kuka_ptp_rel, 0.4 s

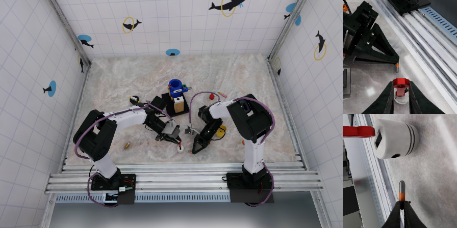R joints 32 114 56 -56 -53 -34, 135 -68 25, -62 56 -55, 46 -30 -83, 5. L joints -37 98 55 -36 58 76, 163 10 96, -42 -74 -53, -87 48 2, 15. Camera -174 2 945, 49 4 -87, 0 -100 -4

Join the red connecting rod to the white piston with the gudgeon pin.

R: PTP_REL {A1 -0.09, A2 0.23, A3 0.25, A4 -0.57, A5 0.08, A6 -0.54}
R: GRIP(0.0)
L: PTP_REL {A1 0.06, A2 0.05, A3 -0.09, A4 0.17, A5 0.07, A6 0.12}
L: GRIP(8.5)
